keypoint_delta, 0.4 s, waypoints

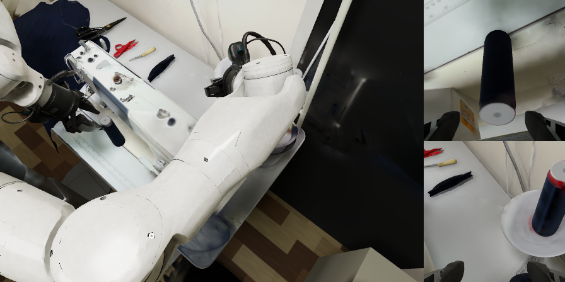R 39 529 424, -24 71 66, 94 0 33, 49. L -308 633 385, 40 90 16, -38 0 92, 51. Camera 789, 0 89 45, 100 -1 0

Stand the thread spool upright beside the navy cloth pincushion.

R500500500496500498504500502 L514551511498500504501501496
